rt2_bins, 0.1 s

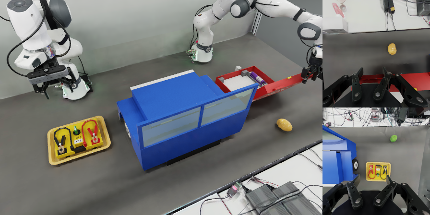R 567 -555 480, 2 1 -100, 1 -100 -1, 84. L 762 728 262, 14 -1 -99, -3 -100 0, 66. Camera 1335 -459 1077, -64 29 -71, 41 91 0

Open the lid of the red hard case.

0 128 128 128 128 128 128 0 129 127 129 127 127 128 176
